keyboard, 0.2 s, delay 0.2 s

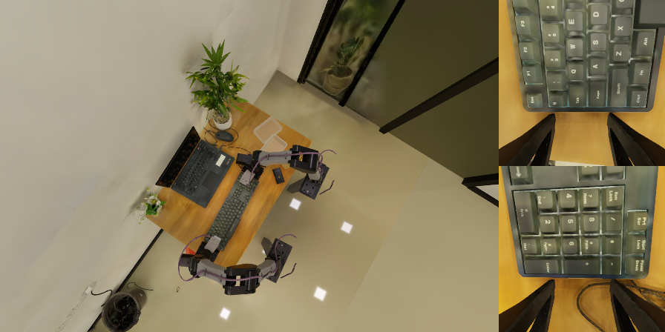R 23 1281 188, -13 96 -24, -87 1 50, 55. L -197 1281 -211, 8 97 23, 88 4 -48, 53. Camera 1307, 1 98 18, 100 -1 0

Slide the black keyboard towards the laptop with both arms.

R> w4 x1 L> a4 f1 s2 k1 j1
